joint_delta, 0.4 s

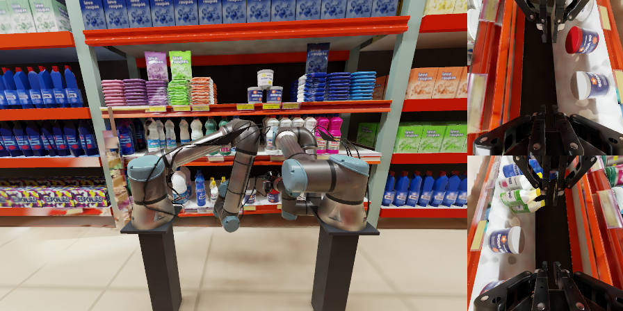R joints 86 -11 132 -288 -66 90, 489 -140 -158, 92 34 -20, 22 -1 98, 16. L joints 20 -18 123 -264 -35 -110, 494 18 -154, 95 -23 -21, -22 1 -98, 15. Camera -559 14 277, 97 4 -25, 4 -100 -2

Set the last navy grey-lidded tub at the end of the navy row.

R517547448500482507499 L511550458492495506501
